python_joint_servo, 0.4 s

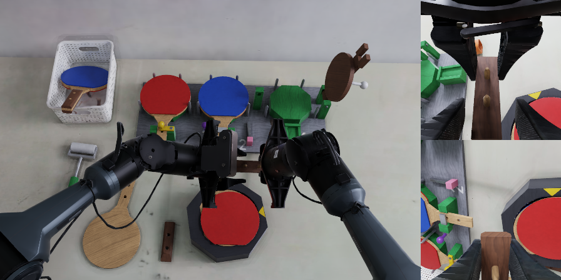R joints 23 92 -72 5 55 108, 335 -146 191, 30 20 -93, -95 -2 -31, 23. L joints -38 109 -81 -54 36 95, 327 -90 202, 20 -74 -64, -95 0 -31, 47. Camera -2 -50 946, 46 2 -89, 4 -100 0
right.servo_j([0.404, 1.604, -1.258, 0.093, 0.967, 1.878])
right.gripper.move(0.023)
left.servo_j([-0.661, 1.906, -1.409, -0.938, 0.634, 1.666])
left.gripper.move(0.047)

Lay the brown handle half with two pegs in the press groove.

right.gripper.move(0.001)
left.servo_j([-0.659, 1.905, -1.396, -0.936, 0.613, 1.659])
left.gripper.move(0.048)
